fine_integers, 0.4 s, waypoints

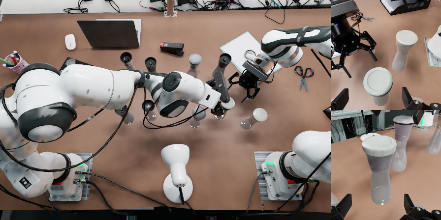R 333 -308 113, -62 59 -52, 69 72 1, 89. L 273 -220 214, 9 -67 -74, -99 -13 0, 89. Camera -44 18 1044, 32 2 -95, -1 -100 -2
33308,-30829,11259,-7966,-19954,-4560,8880,27327,-22033,21396,19237,-16784,7456,8854

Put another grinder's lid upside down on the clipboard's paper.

29671,-27465,8427,-7944,-19951,-4534,8854,27493,-23474,19802,19232,-16812,7445,8858
